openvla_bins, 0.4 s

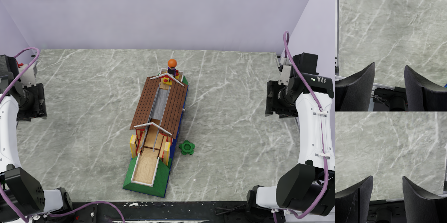R 343 4 897, 3 12 99, 99 12 -4, 43. L -410 13 869, -13 11 99, 98 -16 15, 43. Camera 974, 3 -52 -85

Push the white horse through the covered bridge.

128 128 128 128 128 128 128 128 128 128 128 128 129 127
